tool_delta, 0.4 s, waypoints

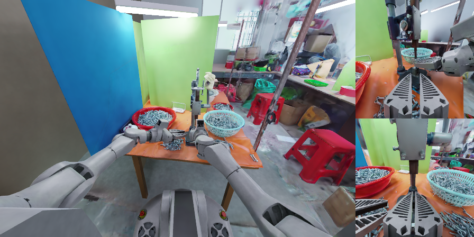R 119 502 725, 1 37 93, 100 -1 -1, 5. L 39 506 685, 81 30 50, 52 0 -85, 25. Base. Camera 594, 0 50 87, 100 0 0

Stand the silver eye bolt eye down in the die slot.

R495500506500497500496 L500500500500500500501 B500500500
